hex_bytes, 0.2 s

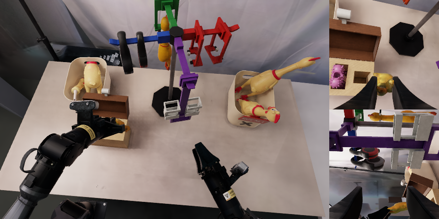R 116 580 150, -43 0 90, 1 100 1, 50. L -168 593 248, 24 74 63, 97 -24 -9, 19. Camera 902, 2 90 44, 100 -2 0

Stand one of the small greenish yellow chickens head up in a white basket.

8008008008008008007E576788F7A46B08B26E1FFF
